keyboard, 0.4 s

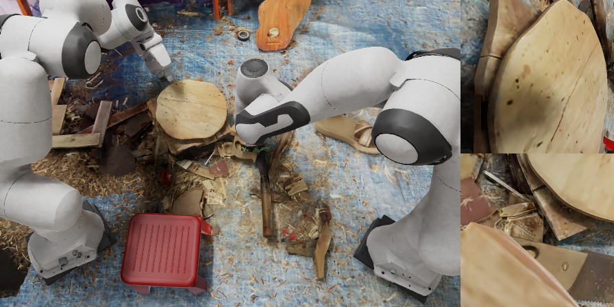R 65 960 583, 0 100 3, -5 -3 100, 63. L -215 973 776, 44 68 -59, 41 -73 -54, 76. Camera 1115, 1 90 45, 100 -1 0

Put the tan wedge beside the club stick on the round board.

R> a35 f3 w15 i1 q5 x6 L> a17 f5 s52 i6 q6 j7 z2
